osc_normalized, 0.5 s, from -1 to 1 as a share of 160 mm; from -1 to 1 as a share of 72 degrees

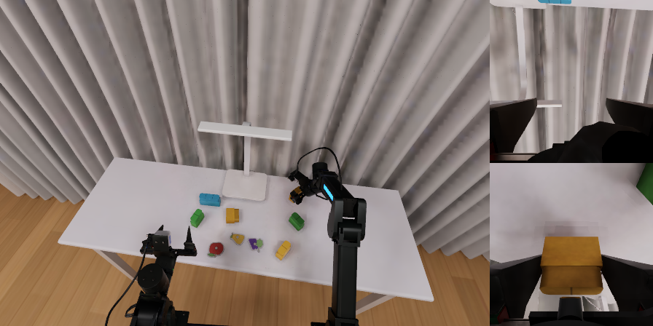R 545 -191 50, 28 36 -89, -68 73 8, 61. L 247 257 253, 100 1 -7, -1 100 -2, 84. Camera -80 12 983, 65 4 -76, 7 -100 1

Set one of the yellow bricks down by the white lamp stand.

[-0.379, 0.643, -0.046, 0.005, -0.064, 0.498, 0.52, 0.000, 0.000, 0.000, 0.000, 0.000, 0.000, -1.00]
